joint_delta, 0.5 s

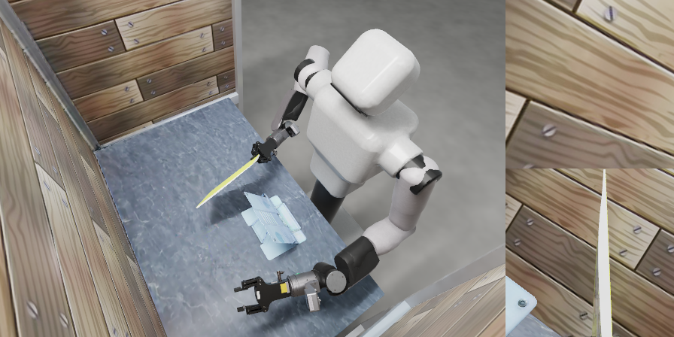R joints -63 40 -5 -115 -34 -45 -43, 238 -190 182, 87 42 28, 23 -83 51, 7. L joints 11 9 -4 -109 -38 12 -15, 517 206 210, 95 -30 7, -29 -83 47, 44. Camera 570 357 1075, -29 -48 -83, -86 51 0

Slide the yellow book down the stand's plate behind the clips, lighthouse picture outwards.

R546529456475599490541493 L520505500491442470486499
